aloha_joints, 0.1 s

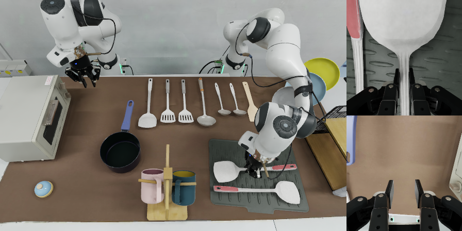R joints 26 -25 -20 -132 -8 108 7, 427 -377 234, -1 0 -100, 8 -100 0, 34. L joints 1 48 -24 -65 19 111 71, 752 295 48, 1 1 -100, -100 -2 -1, 15. Camera 1056 -53 883, -58 4 -82, 3 100 2
[0.022, 0.829, -0.416, -1.137, 0.323, 1.933, 1.238, 0.17, 0.460, -0.433, -0.352, -2.304, -0.142, 1.886, 0.129, 0.39]

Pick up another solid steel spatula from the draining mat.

[0.073, 0.704, -0.446, -1.283, 0.296, 1.947, 1.233, 0.00, 0.460, -0.433, -0.352, -2.304, -0.142, 1.886, 0.129, 0.39]
